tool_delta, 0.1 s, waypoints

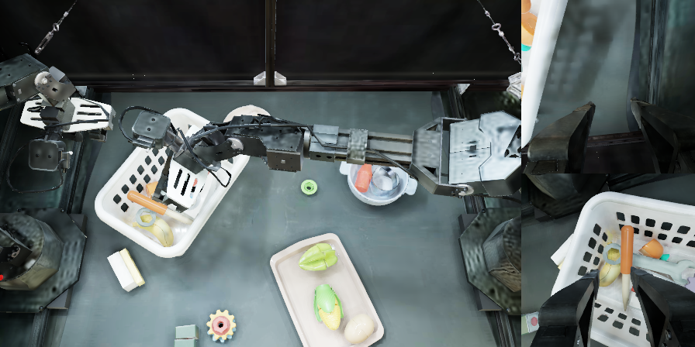R -185 692 312, -69 72 -5, 16 22 96, 30. L -336 714 432, 0 100 6, -100 -1 7, 35. Camera 851, -1 90 44, 100 1 0

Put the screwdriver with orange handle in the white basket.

R508500491500502500500 L499501500500500500501
